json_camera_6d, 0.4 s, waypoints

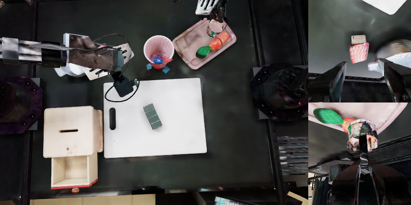R 212 -267 624, 47 35 81, 40 -90 16, 10. L -158 -148 669, -23 -21 95, -85 52 -9, 51. Camera 712, -1 -17 -99
{"right": {"position": [0.212, -0.267, 0.624], "rotation": [-0.784, -0.251, 0.568, 0.402, -0.903, 0.156], "gripper": 0.010}, "left": {"position": [-0.158, -0.148, 0.669], "rotation": [0.472, 0.832, 0.292, -0.852, 0.516, -0.092], "gripper": 0.051}}

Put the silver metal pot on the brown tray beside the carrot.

{"right": {"position": [0.217, -0.297, 0.660], "rotation": [-0.774, -0.259, 0.577, 0.414, -0.898, 0.152], "gripper": 0.000}, "left": {"position": [-0.158, -0.148, 0.669], "rotation": [0.472, 0.832, 0.291, -0.852, 0.515, -0.093], "gripper": 0.052}}
